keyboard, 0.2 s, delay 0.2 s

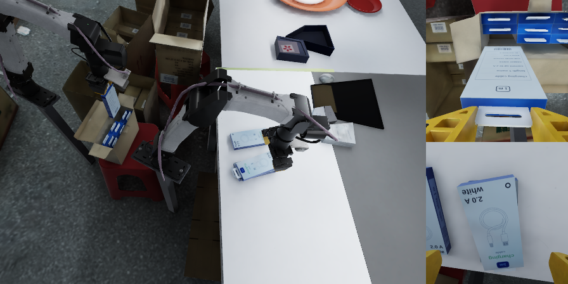R 257 749 375, -1 100 0, 21 0 -98, 86. L -354 762 643, -7 100 2, -25 0 -97, 40. Camera 865, 6 87 48, 100 -7 0

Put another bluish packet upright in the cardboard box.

R> a4 f23 w1 q3 L> f4 x5
